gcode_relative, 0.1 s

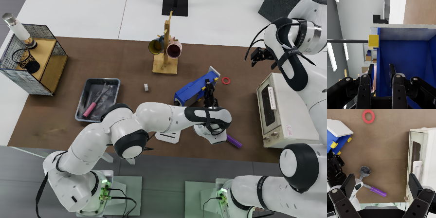R 534 -420 319, 2 4 -100, -9 -100 -4, 87. L 551 -207 129, 99 12 -2, -2 -2 -100, 30. Camera -40 12 1045, 41 1 -91, 6 -100 1

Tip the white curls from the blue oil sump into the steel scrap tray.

T2 G91 G1 X0.0 Y0.0 Z0.0 A0.0 B0.0 C0.0 S30.3
